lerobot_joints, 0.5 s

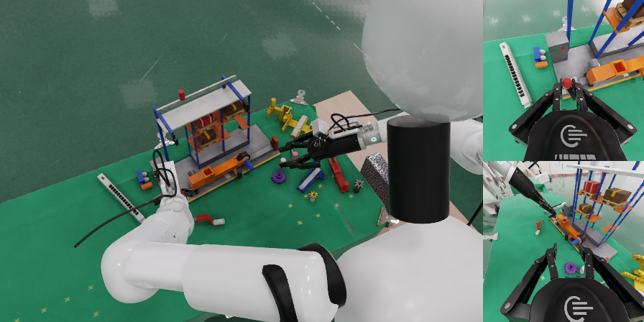R joints 63 -57 -37 30 -56 -68 -24, 490 -73 151, 40 81 -44, 90 -43 4, 52. L joints -76 49 96 -71 -13 -24 13, 574 263 57, 64 -11 -76, -16 -99 0, 24. Camera -133 351 1196, 52 -24 -82, -42 -91 0
{"right_j1.pos": 62.8, "right_j2.pos": -56.9, "right_j3.pos": -36.9, "right_j4.pos": 30.5, "right_j5.pos": -56.4, "right_j6.pos": -68.0, "right_j7.pos": -24.4, "right_grip.pos": 53, "left_j1.pos": -76.0, "left_j2.pos": 49.5, "left_j3.pos": 95.7, "left_j4.pos": -71.4, "left_j5.pos": -13.2, "left_j6.pos": -23.9, "left_j7.pos": 13.1, "left_grip.pos": 24}

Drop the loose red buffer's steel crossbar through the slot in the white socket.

{"right_j1.pos": 62.8, "right_j2.pos": -56.9, "right_j3.pos": -36.9, "right_j4.pos": 30.5, "right_j5.pos": -56.4, "right_j6.pos": -68.0, "right_j7.pos": -24.4, "right_grip.pos": 53, "left_j1.pos": -72.2, "left_j2.pos": 57.1, "left_j3.pos": 88.2, "left_j4.pos": -76.9, "left_j5.pos": -9.0, "left_j6.pos": -46.8, "left_j7.pos": 3.6, "left_grip.pos": 0}
